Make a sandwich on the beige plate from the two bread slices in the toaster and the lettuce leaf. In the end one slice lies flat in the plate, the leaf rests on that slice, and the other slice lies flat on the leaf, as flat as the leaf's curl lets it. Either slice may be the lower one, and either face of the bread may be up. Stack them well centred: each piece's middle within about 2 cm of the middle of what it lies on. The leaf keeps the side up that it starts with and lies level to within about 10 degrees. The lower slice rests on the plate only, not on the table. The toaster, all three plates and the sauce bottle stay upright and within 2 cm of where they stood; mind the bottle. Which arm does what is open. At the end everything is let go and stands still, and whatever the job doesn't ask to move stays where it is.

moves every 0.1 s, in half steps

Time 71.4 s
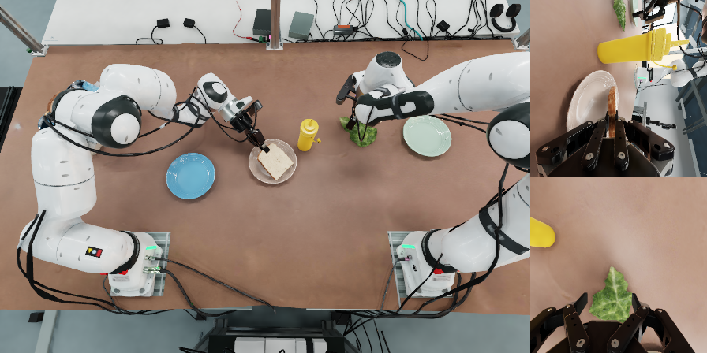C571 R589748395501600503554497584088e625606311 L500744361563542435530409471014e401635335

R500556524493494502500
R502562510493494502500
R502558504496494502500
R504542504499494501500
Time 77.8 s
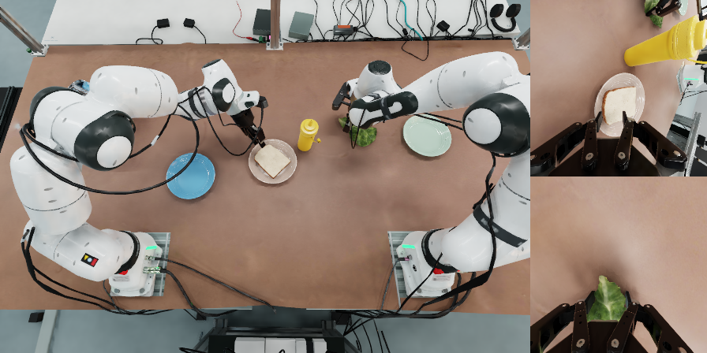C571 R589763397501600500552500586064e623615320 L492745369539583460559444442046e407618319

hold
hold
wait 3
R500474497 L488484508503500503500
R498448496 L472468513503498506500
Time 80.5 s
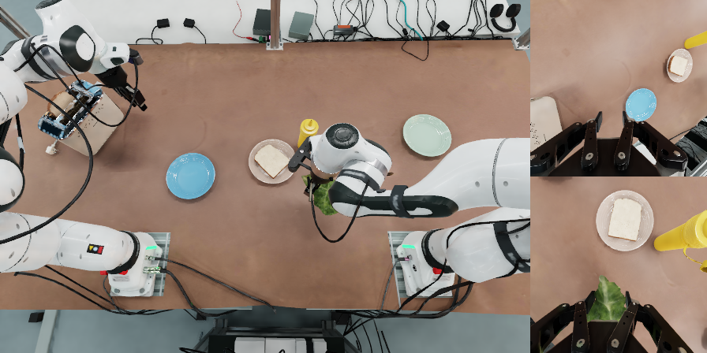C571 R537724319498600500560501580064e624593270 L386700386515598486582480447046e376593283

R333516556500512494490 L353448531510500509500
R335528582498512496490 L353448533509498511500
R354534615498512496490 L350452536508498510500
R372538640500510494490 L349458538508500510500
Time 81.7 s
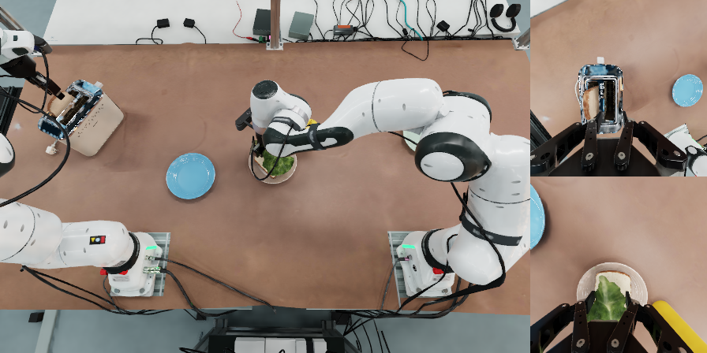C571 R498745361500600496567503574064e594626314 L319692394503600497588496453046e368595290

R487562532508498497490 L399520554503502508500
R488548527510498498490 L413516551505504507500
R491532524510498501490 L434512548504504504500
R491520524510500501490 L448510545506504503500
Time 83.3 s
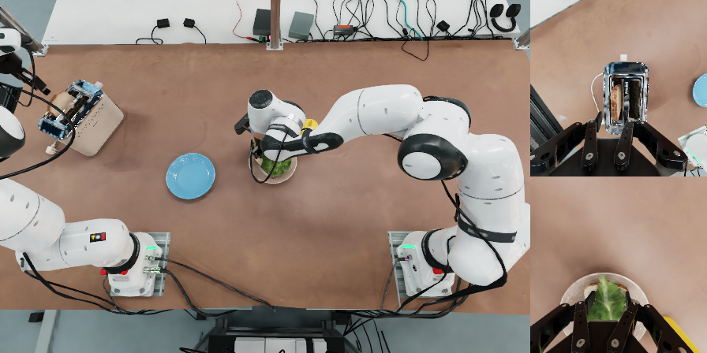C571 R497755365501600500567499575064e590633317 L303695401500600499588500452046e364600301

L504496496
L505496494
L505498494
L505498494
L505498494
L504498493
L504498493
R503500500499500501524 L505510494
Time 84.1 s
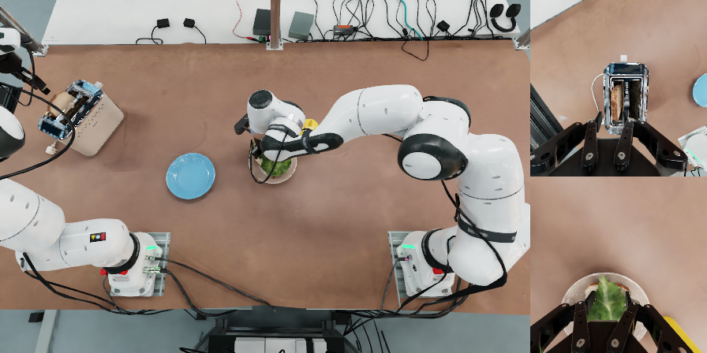C571 R496755365501600500567499575064e590633317 L303695401500600499588500452046e364600301

R503500500499500501524 L507524493
R503500500499500501524 L508540494
R503500500499500501518 L507552495
L504556498
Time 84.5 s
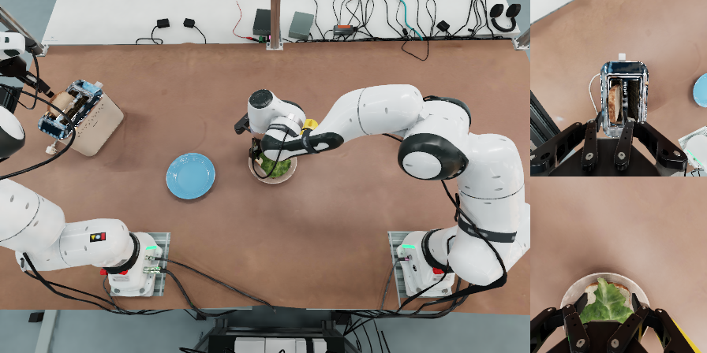C571 R496755365501600500567500574088e590633317 L305699400500600499588499452046e364600301

L503556500
R500478497 L501552501
R500456497 L499550504
R501416499 L497544503
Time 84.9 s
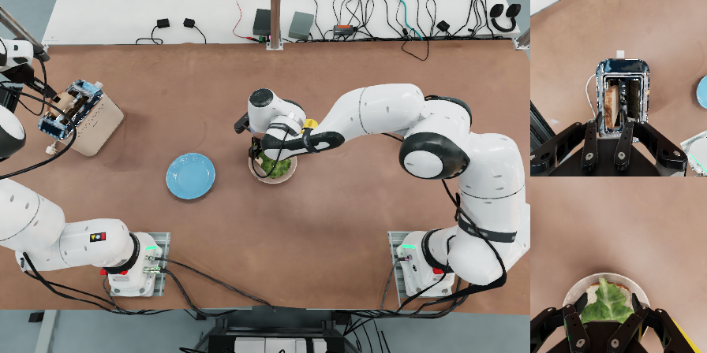C571 R496753365499600500567501574088e591632317 L306705399501600499588499452046e364600302

R504382498 L496540504
R511368497 L496534504
R514368491 L496530504
R512396487 L495524506
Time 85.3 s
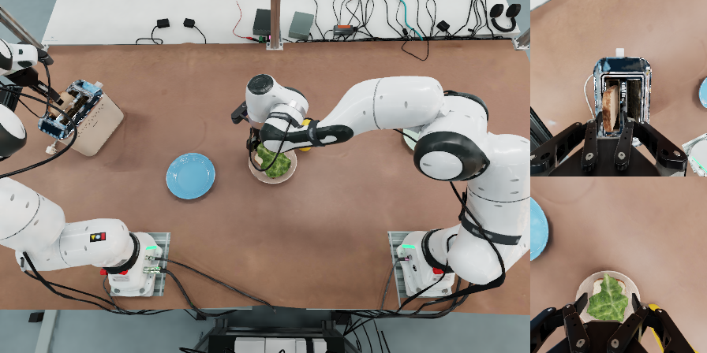C571 R495736367499600503567499574088e594625314 L306708399501600499588499452046e364601302

R512424484494500497500 L495520506
R509458484493498496500 L493518507
R509478484491498498500 L493516507
R508488483491498498500 L493516507
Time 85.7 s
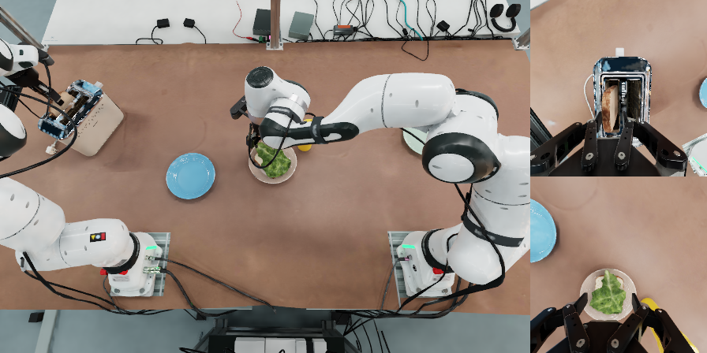C571 R496730367500600504567497574088e596622312 L306708399501600499588499452046e364601302

R506490484491498498500 L493516507
R506490484491498498500 L493516505
R506490484491498498500 L494512503
R504488490493500499500 L497506503
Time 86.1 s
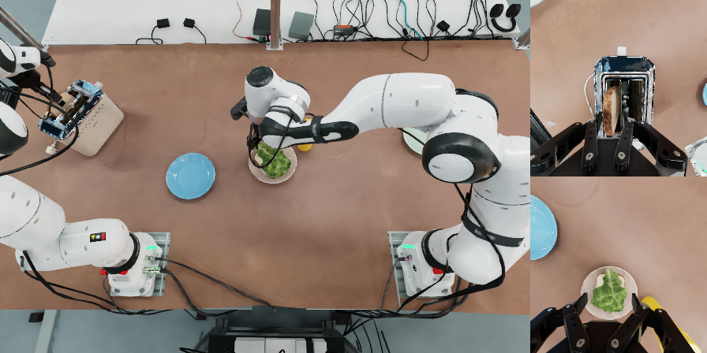C571 R496730365501600501567499574088e596622312 L306710400500600499588500452046e364601304

R501488496
R501490499 L499494501
R501496501 L500494500
L500494500
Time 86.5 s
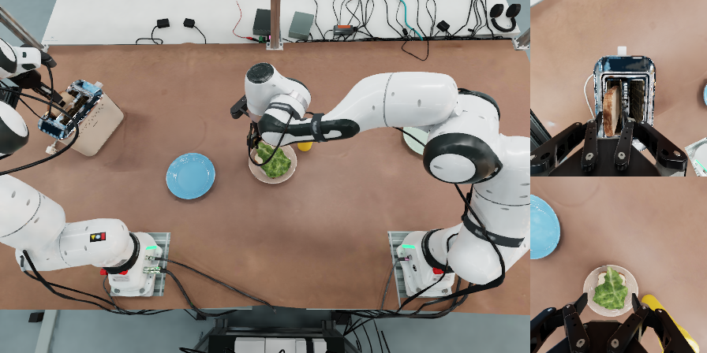C571 R496729365501600499567500574088e596622312 L306711400500600499588500452046e364601304

L500494500
L500494500
L500494500
L500494500
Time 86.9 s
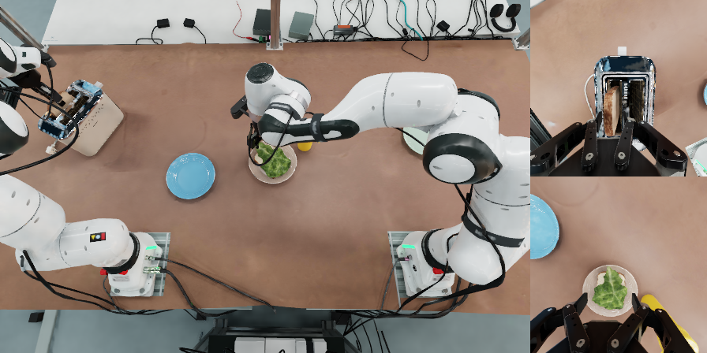C571 R497729365501600499567500574088e596622312 L305711400500600499588500452046e364601304

L500496500
hold
hold
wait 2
L501498496500500500460
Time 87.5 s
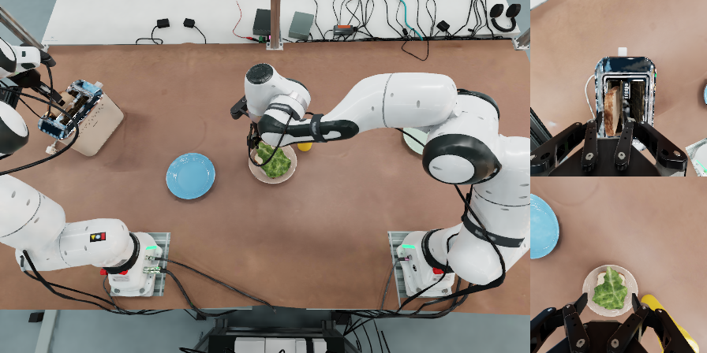C571 R497729365501600499567500574088e596622312 L305710400500600500588500452045e364601304

L501498496500500500460
L501498496500500500460
L501500496500500500471
L501500496500500500482
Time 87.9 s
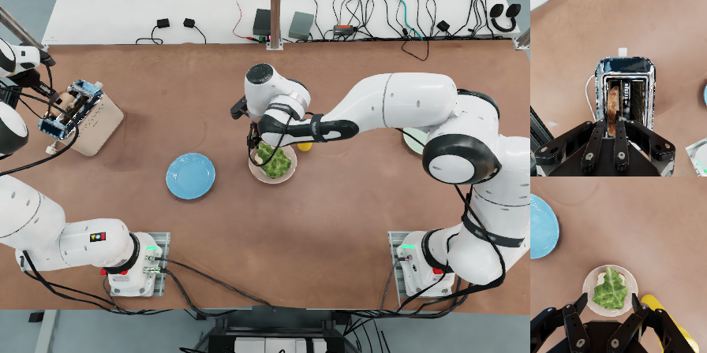C571 R497729365501600499567500574088e596622312 L305710400500600500588500452016e364601304

L501502496500500500483
L501502496500500500484
L501502496500500500484
L503502497
L503502497
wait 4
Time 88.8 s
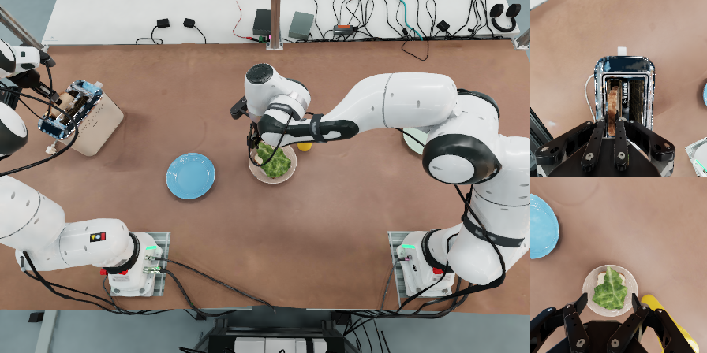C571 R497729365501600499567500574088e596622311 L306710400500600500588500452016e364601303

hold
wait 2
R507472495 L500474503
R512446490501504501500 L500448503
R529396477501506501500 L500408503
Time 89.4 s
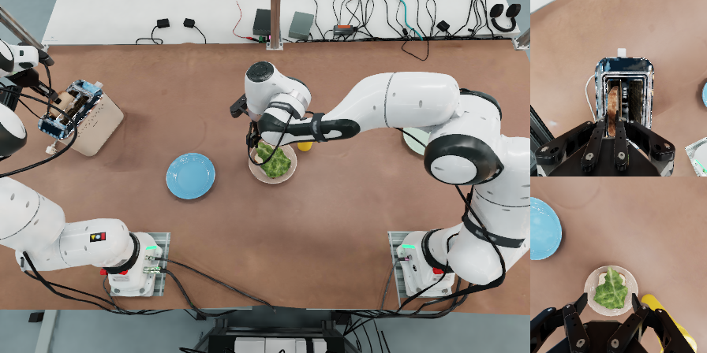C571 R496725365499600500568501574088e597620310 L306707400500600501588500452016e364600302

R547356467501510499500 L500378500
R572332454498512496500 L496358502
R590324449500514494500 L492354500
R622348449500516494500 L504360496492498503490
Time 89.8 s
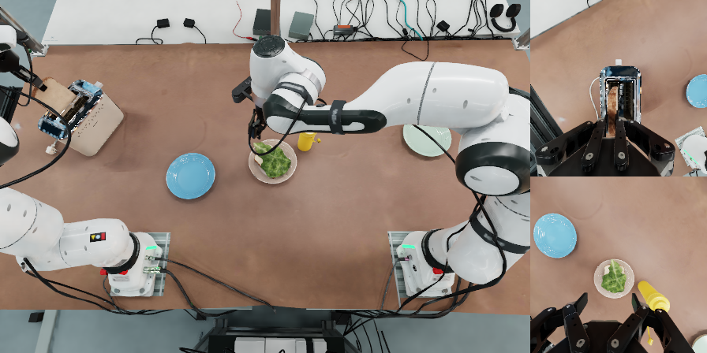C571 R501700361498600499572502570088e604609302 L307688400502600503587499451016e365598296

R649376452500518494500 L519368491490498502490
R681424459500518494500 L564408486486500498490
R702460466501518493500 L607448481481500494490
R717486468501516493500 L642488475480502490490
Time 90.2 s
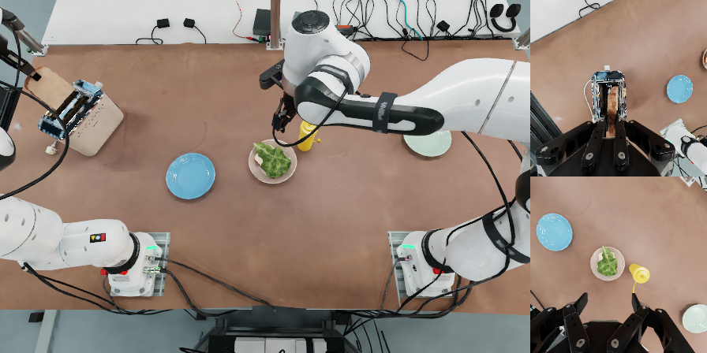C571 R523686356499600498579502562088e618597287 L319674397508600498586493449015e367596292

R718500469503516494500 L657510473480502487490
R711502474503514497500 L664526469479502484490
R703502474506514500500 L668532464481500482490
R682502476506512500500 L668534461481500480490
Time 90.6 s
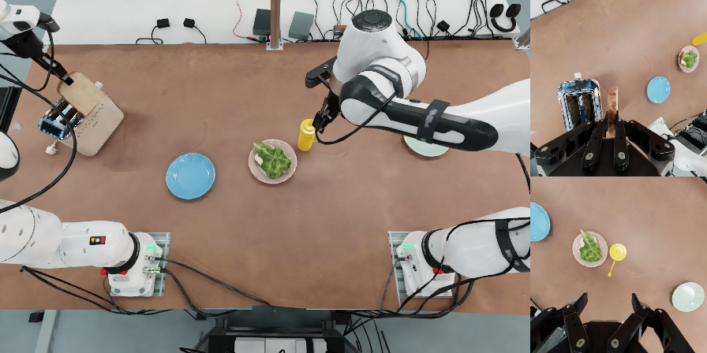C571 R552685354501600497584501554088e630592269 L345677394516598488582480446015e370595289

R663502476506510500500 L668536459481500480490
R634502479506508500500 L668538459482500478490
R610502481506506500500 L667540460482500478490
R583502486 L664542460481500480490
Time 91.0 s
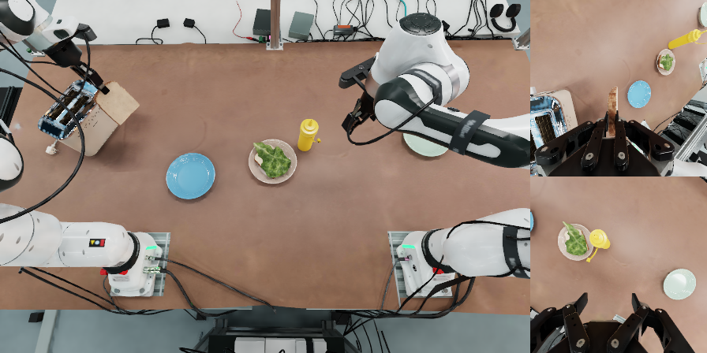C571 R571684352501600498587500549088e637591256 L371684389527594480576466445015e373594288

R565504489 L663544462481500480490
R542504492 L663544462481500480490
R525504496 L661548466481502480490
R515502498 L660552470481502480490
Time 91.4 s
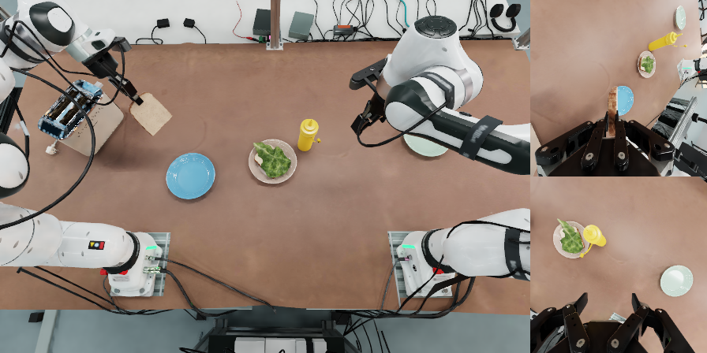C571 R576684351501600499588500548088e639592252 L397690382538588470569452445015e376594289

R511502499 L659556477479502481490
R511502499 L659562483479500481490
R511502499 L661566487479500481490
R510502498 L662568489479500481490
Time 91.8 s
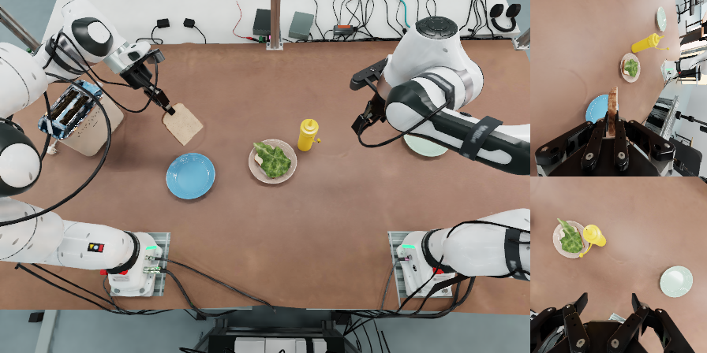C571 R577685351501600499587500549088e639592252 L422697376547580461560439448015e380596293

R508500497 L662566489479502481490
R506500497 L664566487479502481490
L664564487479504481490
L665562491481504480490
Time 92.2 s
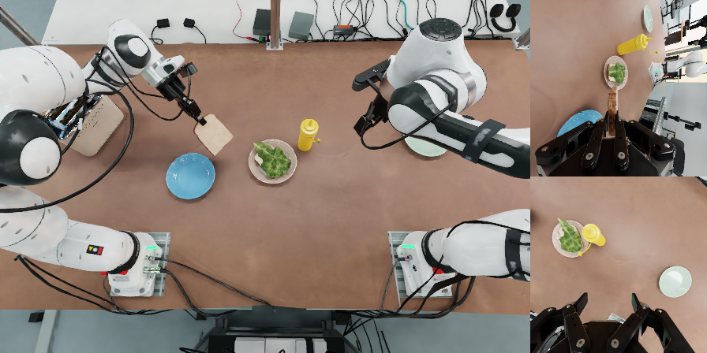C571 R578685350501600500587499550088e639592250 L447706370554570453551429452015e385600302

L667560495481504480490
L664558498482506478490
L661558501482506478490
L652560503482506478490
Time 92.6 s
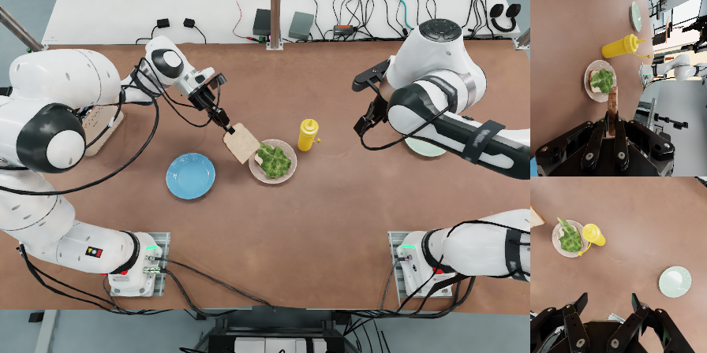C571 R578685350501600500587499550088e639592250 L471714366559560446542420457015e391606311

L642562505484506479490
L622570509486504482490
L608574512489502485490
L587576515491502489490
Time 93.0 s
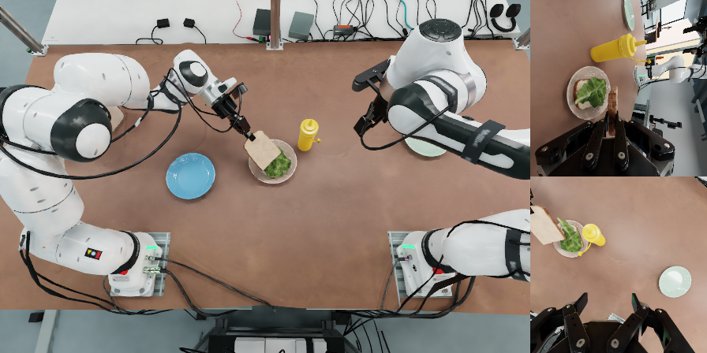C571 R578685350501600500587499550088e639592250 L488723363561552441535415460015e397615320

L573574515492500490490
L557566517495500493490
L546560518495498493490
L536548517496498496490
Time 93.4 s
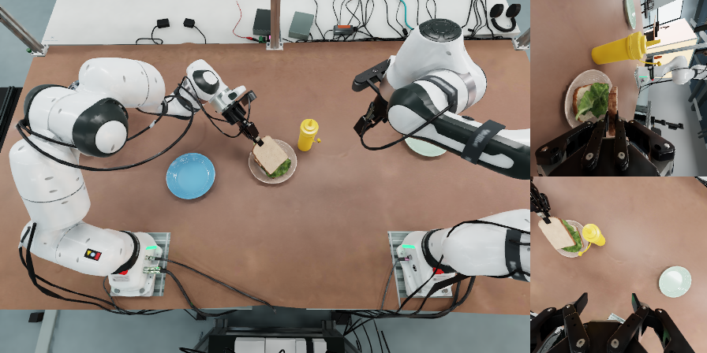C571 R578685350501600500587499550088e639592250 L494733363562550440533414462015e401622326

L530540517
L526528516
L523518516
L522512515
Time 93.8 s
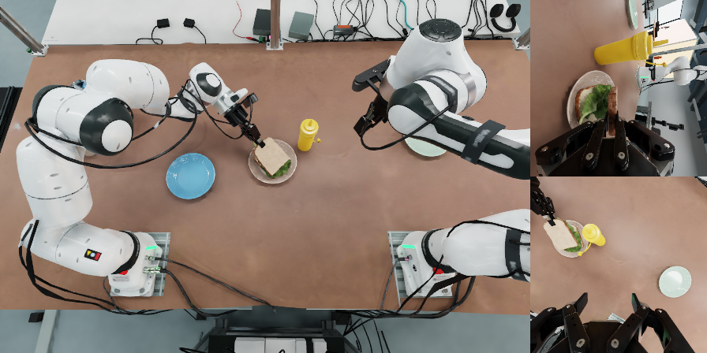C571 R578685350501600500587499550088e639592250 L495736363562550439533413462015e402625328

L519510515
L519510515
L518510513
L516510512
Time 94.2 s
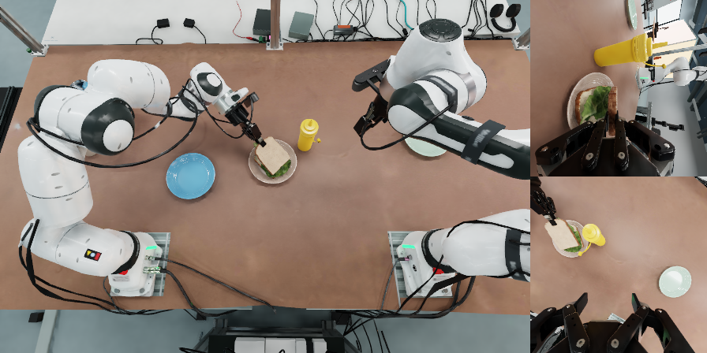C571 R578685350501600500587499550088e639592250 L496736364562549440532413462015e402625328

L512508508
L507504504
hold
L500496500
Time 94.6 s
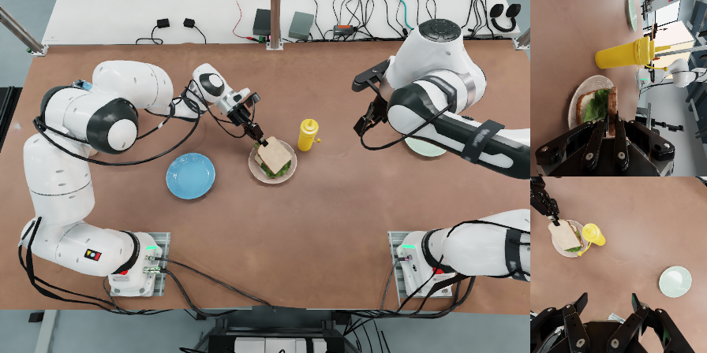C571 R578685350501600500587499550088e639592250 L498738365563548439531413463015e403628330

L499494499
L497494497
R499498501 L497496497
L496496496
L496496496
L496496496
L496496496
L496496496
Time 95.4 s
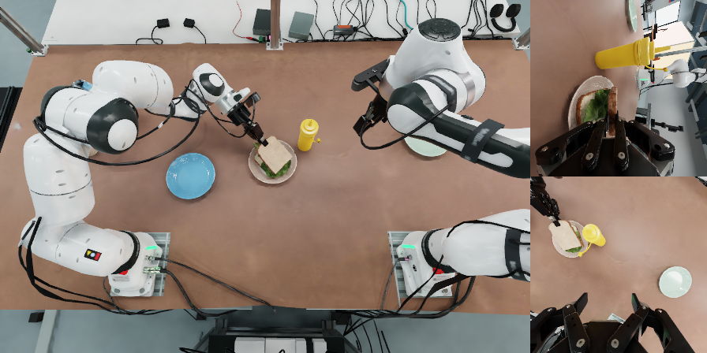C571 R578685351501600500587499550088e639592250 L498737365563548440532413463015e403628330

L496496496500500500531
L496496496500500500531
L496496496500500500531
L496496496500500500521
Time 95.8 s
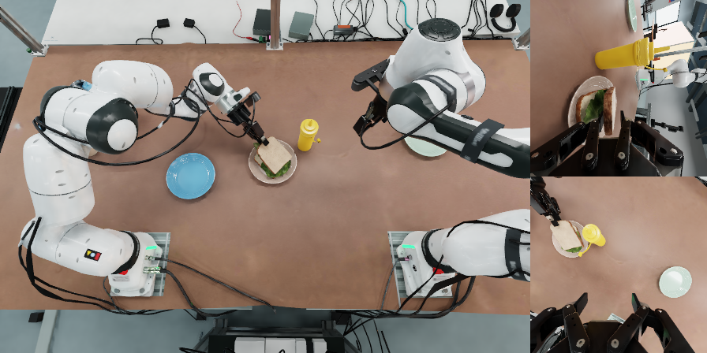C571 R578685351501600500587499550088e639592251 L498737365563549440532413463042e403628330

L496498496500502500508
L496500496
L497500497
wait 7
L497502500507500507500
L497504500515500514500
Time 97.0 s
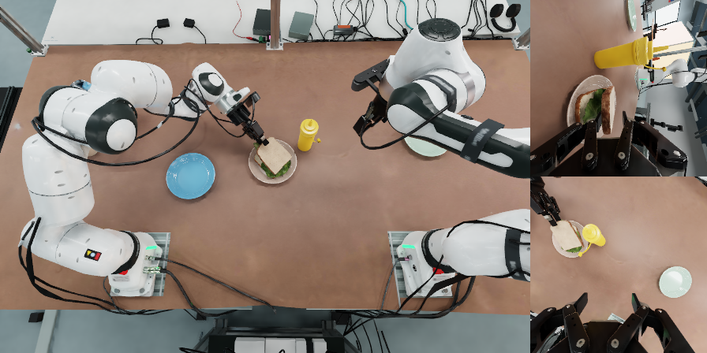C571 R578685351501600500587499550088e639592251 L498736365563549440532413463046e403627329

L497506500524500522500
L497510500528498528500
L499508499530498533500
L494510500531498534500
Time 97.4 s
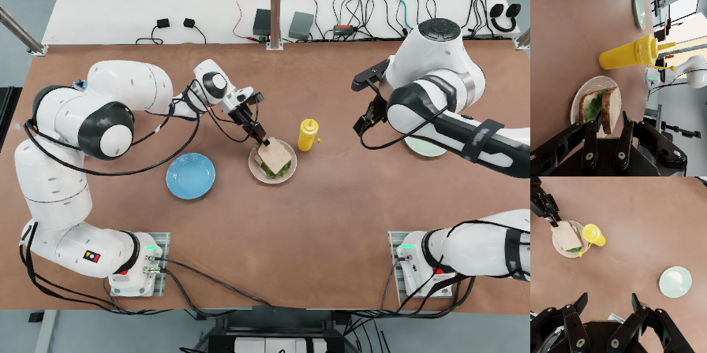C571 R578685351501600500587499550088e639592251 L498737365557562446541421453046e404622324

L486512509531498534500
L478514518531496531500
L467510530528496528500
L458508537528496528500
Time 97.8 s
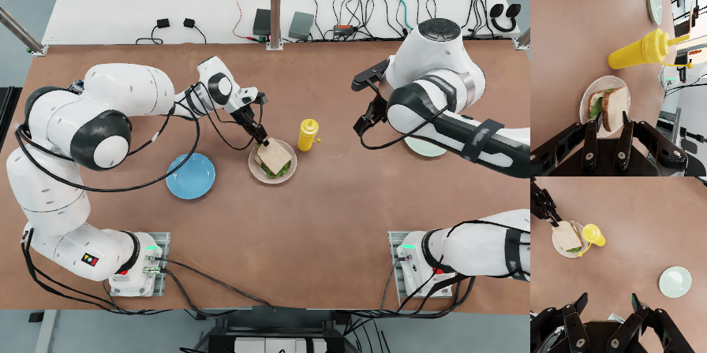C571 R578685351501600500587499550088e639592251 L496738367548576456551435444046e406616318

L448478550519496520500
L442448558512498514500
L440412562511498515500
L439386561511498518500
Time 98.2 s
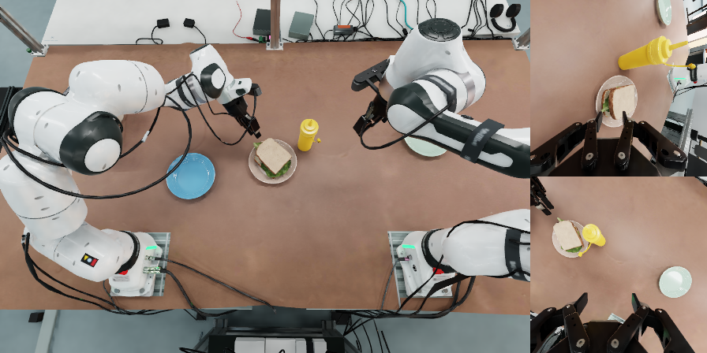C571 R578685351501600500587499550088e639592251 L487730374542582462556443440046e404612314

L452378556511498521500
L463380550512498522500
L472402542512498519500
L479422538511500518500
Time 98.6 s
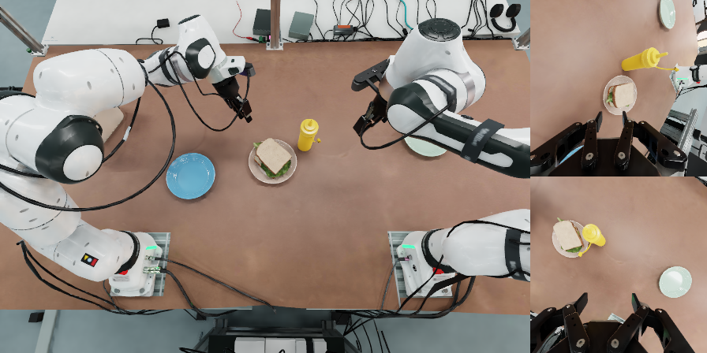C571 R578685351501600500587499550088e639592251 L480712380535588467561452437046e400606308

L486446530508500515500
L491462527505500513500
L501480523505500510500
L505492518502500507500
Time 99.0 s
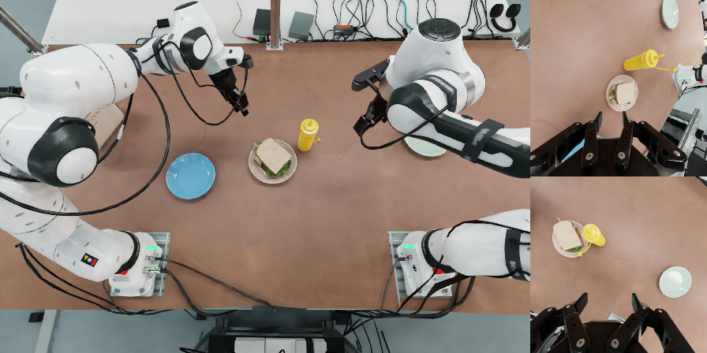C571 R578685351501600500587499550088e639592251 L478706382531590469563456436046e398605306

L508498515503500506500
L506500514
L506500517
L506500517
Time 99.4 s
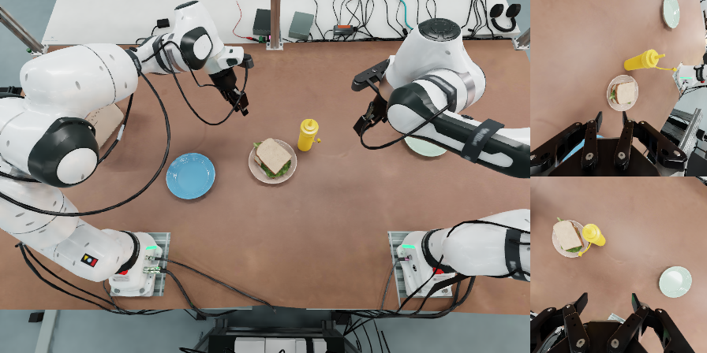C571 R578685351501600500587499550088e639592251 L478706383531590469563457436046e399605306

L508500515
L509502511
L506504508
L503506506
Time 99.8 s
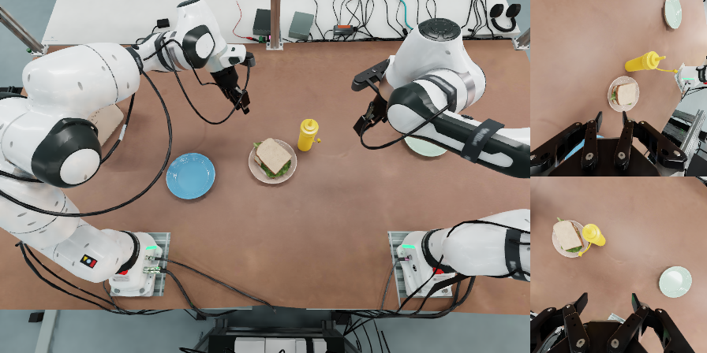C571 R578685351501600500587499550088e639592251 L479706384529591470564458435046e400605306

L502506504
hold
hold
L499496499
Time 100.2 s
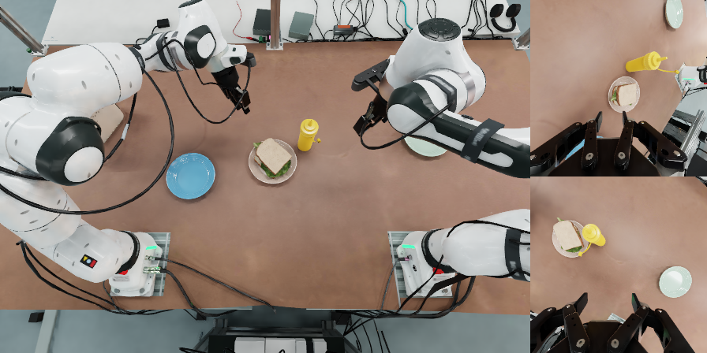C571 R578685351501600500587499550088e639592251 L479707384529591470564458436046e400606307

L499496499
L497496497
L497498497
L497498497
L497498497
L497498497
L497498497
L497498497
L497498497
L497498497
L497498497
L498498496
L498498496
L498498496
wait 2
